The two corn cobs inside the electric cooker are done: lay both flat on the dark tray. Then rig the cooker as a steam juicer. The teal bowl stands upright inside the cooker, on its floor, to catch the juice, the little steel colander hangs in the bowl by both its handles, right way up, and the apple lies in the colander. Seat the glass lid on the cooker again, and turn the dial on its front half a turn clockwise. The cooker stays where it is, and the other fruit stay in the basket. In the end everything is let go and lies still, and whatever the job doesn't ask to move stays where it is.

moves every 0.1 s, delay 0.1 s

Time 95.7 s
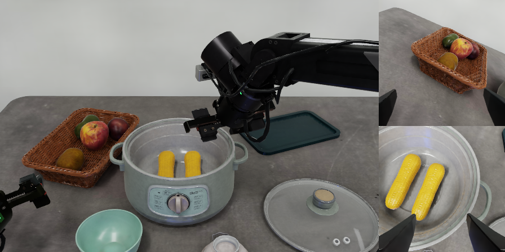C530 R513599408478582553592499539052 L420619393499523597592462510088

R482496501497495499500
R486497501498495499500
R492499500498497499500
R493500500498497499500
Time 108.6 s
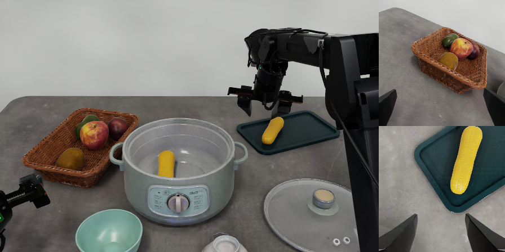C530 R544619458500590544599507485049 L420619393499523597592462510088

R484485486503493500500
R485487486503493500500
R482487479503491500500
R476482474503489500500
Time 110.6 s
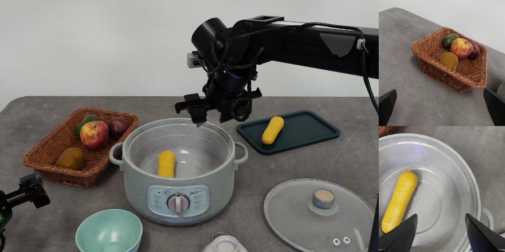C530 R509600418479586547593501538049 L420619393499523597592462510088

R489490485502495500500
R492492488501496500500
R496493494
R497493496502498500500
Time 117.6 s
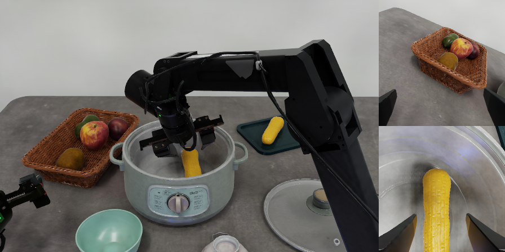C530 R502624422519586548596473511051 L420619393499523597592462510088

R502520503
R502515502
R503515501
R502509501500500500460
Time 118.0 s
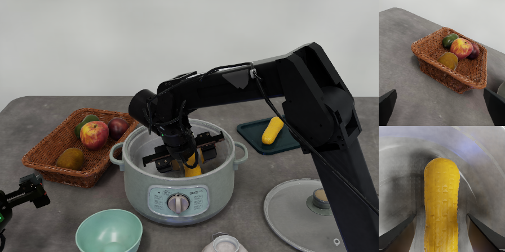C530 R503631422518585549596473511051 L420619393499523597592462510088

R502503501500500500460
R501501501500500500463
R501501501500500500465
R501501501500500500466
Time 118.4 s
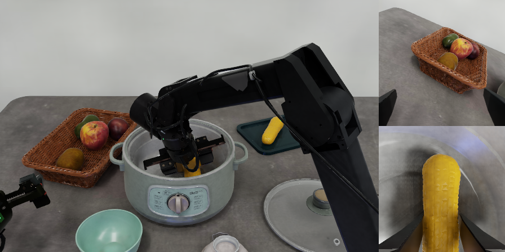C530 R503632423518585549596473511035 L420619393499523597592462510088

R501501501500500499466
R499491501
R497480502
R497465501
R498456499
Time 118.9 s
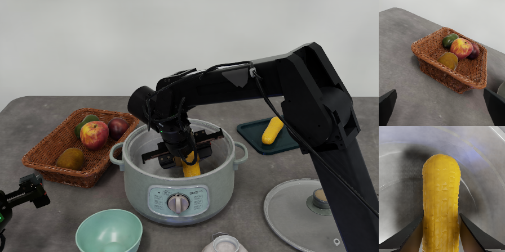C530 R501625424518585549596474511034 L420619393499523597592462510088

R500453497
R502453497
R503465496
R504475496
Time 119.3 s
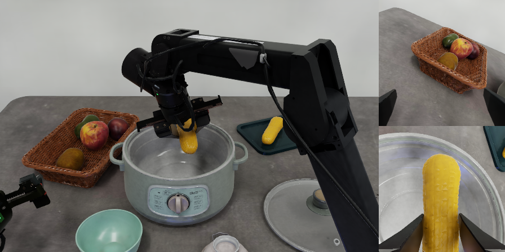C530 R500606424517585550596474511034 L420619393499523597592462510088

R502489497
R502497497
R501500498
hold
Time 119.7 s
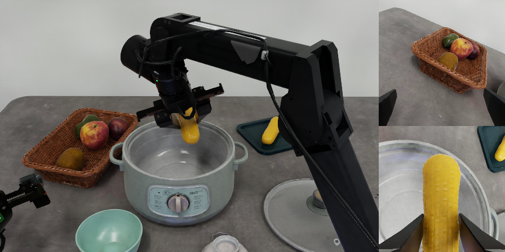C530 R501604424519585549596473511034 L420619393499523597592462510088

hold
hold
hold
hold
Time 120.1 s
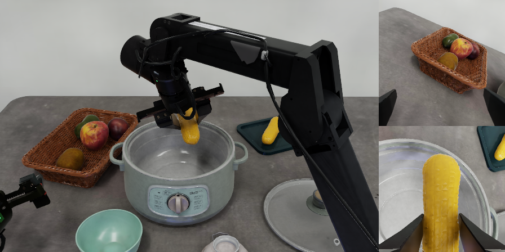C530 R501604423519585549596472511034 L420619393499523597592462510088

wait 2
R511500508500502502490
R522499516500504503490
R530498523500505504490
R529498524500504504490
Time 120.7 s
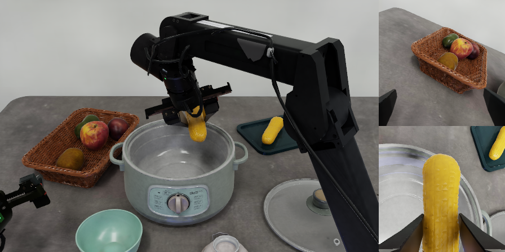C530 R509604429520585548596474505034 L420619393499523597592462510088

R527500522500503505490
R518501515500501504490
R518501516500502504490
R521503518500502504490
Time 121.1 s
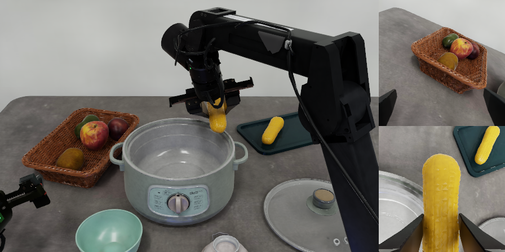C530 R517604436519586547598478500034 L420619393499523597592462510088

R529504523501504505490
R520501517501502504490
R517502517501502504490
R520504519501502505490
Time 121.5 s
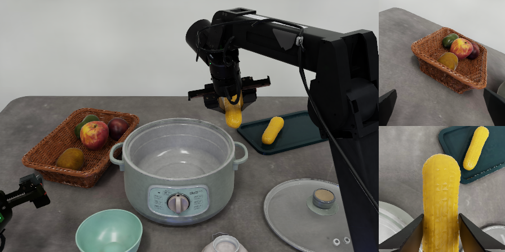C530 R527606443519586546598481495034 L420619393499523597592462510088

R528506524502504505490
R520505517501502504490
R516506517501502504490
R519509520501502504490
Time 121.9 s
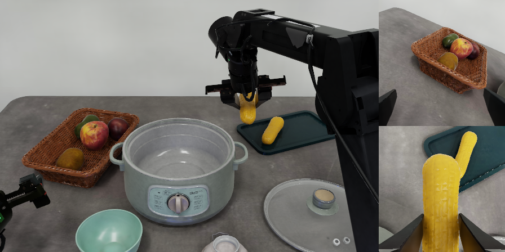C530 R536607450518587547598485488034 L420619393499523597592462510088

R527510524502504504490
R520506518502502504490
R517507517501502504490
R519510520501502504490
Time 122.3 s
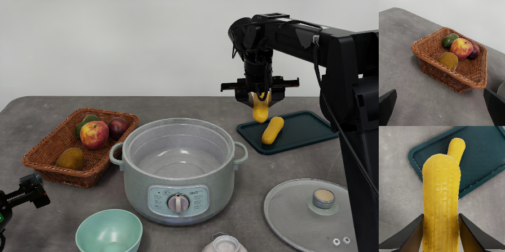C530 R546611458518587547598489482034 L420619393499523597592462510088

R526512525502503505490
R519507519502502504490
R516506519503502504490 L505500496497500500460
R518508522503502504490 L511500492493500501460
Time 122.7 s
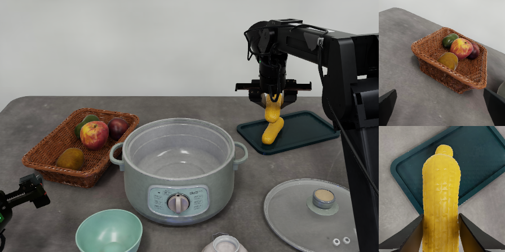C530 R554615465518587546597492477034 L421620392500525597592462510073

R525512525503504505490 L512498489491499501463
R519509518502503504490 L505494492495498500483
R516509519502502504490 L506496490493497500494
R518510523503502504490 L513495486490498500500
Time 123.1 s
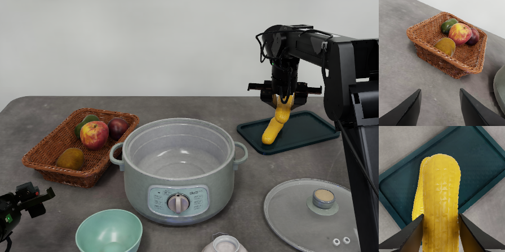C530 R563619472518587547595497470034 L426621389501536593593465513037

R525514525503504505490 L515494484489498501500
R519510518502503504490 L507495489493496500500
R516511518502502504490 L507496490493496500500
R516514521503502504490 L512495487490497500500
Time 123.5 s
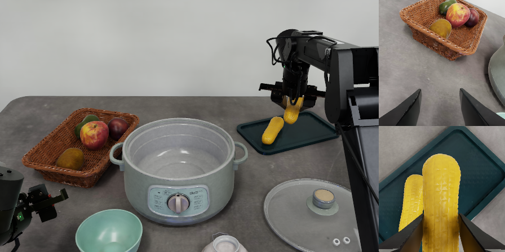C530 R571624480517586547594500465034 L432621384500548587594469517037

R523519523502504504490 L515494485489497499500
R517514517502503504490 L508495490493496499500
R513516516502503504490 L511496488491496499500
R511521520503503505490 L518495483487497500500
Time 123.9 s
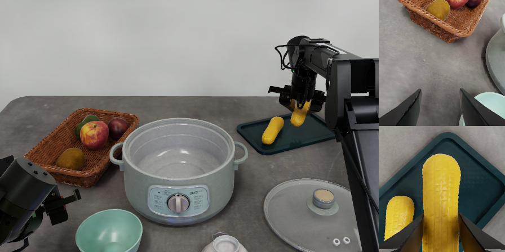C530 R579630487517586548591504460034 L439621379500561580594473521037

R511522517502503504490 L517495485488497500500
R508519510501502503490 L517496483487497500500
R502513508502501503490 L524497479484498500500
R498507507502500502490 L517497484488498499500
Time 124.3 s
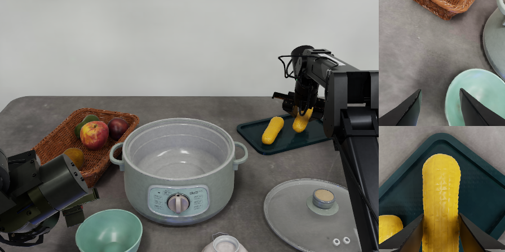C530 R582638490517586547589506456034 L448620372498575566594479526037

R499509505 L517498483487498499500
R499511503 L523497479484499501500
R499509503 L519497484488499500500
R499504503 L513497487490499500500
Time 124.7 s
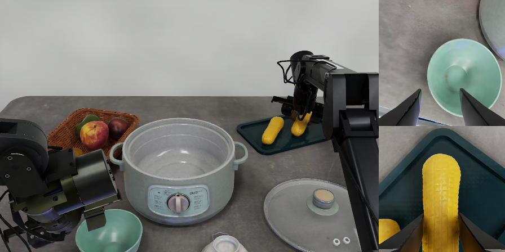C530 R582642490517587547589506455034 L456621366498585552594484530037

R499500504 L514497486489499501500
R499500503 L511497490493499501500
R499500503501499501516 L503497496
R499500502501499501516 L499495500
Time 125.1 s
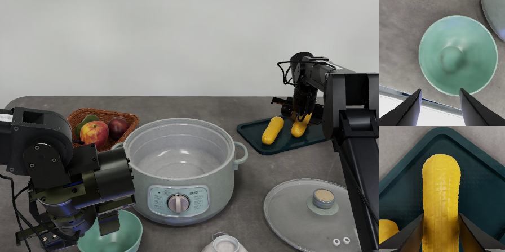C530 R582642491517586548589507456036 L459621363497590544594488532037

R499500502501499501513 L500496501
L500496501
L500496501
L500497501
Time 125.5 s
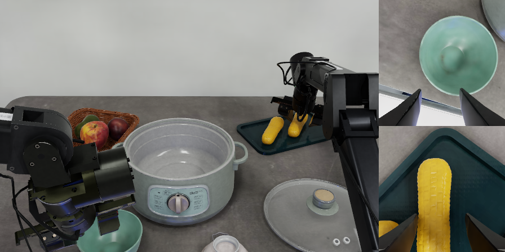C530 R582642491516586548589508456049 L459620363497590544594487532037

L500498501
R500493499
R499487497
R499484497
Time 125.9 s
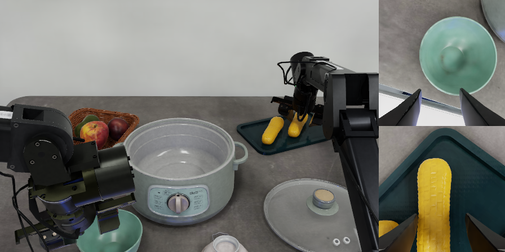C530 R582641491516586548589508456049 L459620363497590544594488532037

R499486498
R499489497
R499491497
R499490498
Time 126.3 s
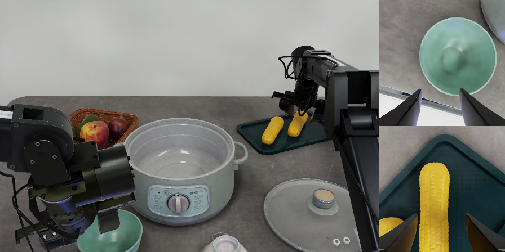C530 R582637491516586549589508456049 L459620363497590544594488532037

R498490498
R498489497
R498491497
R498493499
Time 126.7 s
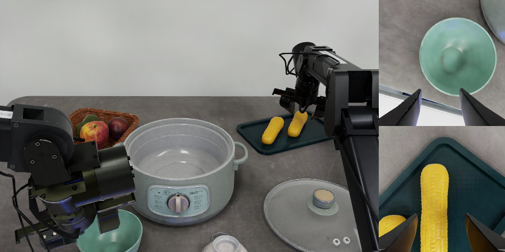C530 R582635490516586548589508456049 L459620363497590544594488532037

R498496500
R498497499
R498499499
R498499499
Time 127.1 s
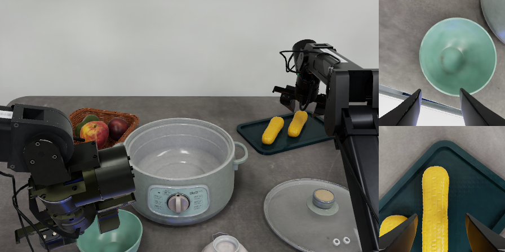C530 R582634490516586549589508456049 L459620363497590544594488532037

hold
hold
hold
hold
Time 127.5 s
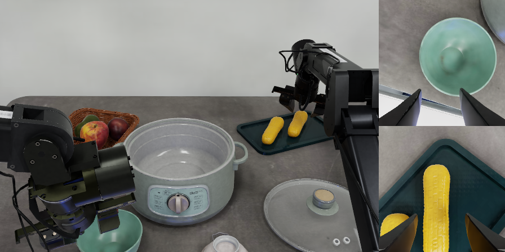C530 R581633490516586548590508456049 L459620363497590544594488532037

hold
L493506508
L486512516
L483519519
L485523520499503499500
L489522518499504499500
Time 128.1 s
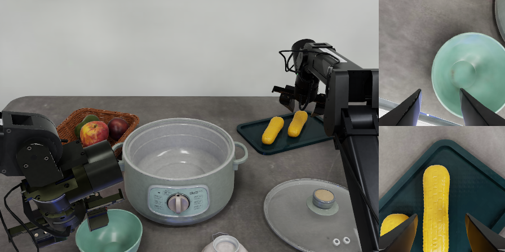C530 R581633490516586548590508456049 L451626370494590544593489536037

L497521512499504498500
L503522507499503498500
L505519504
L504516503
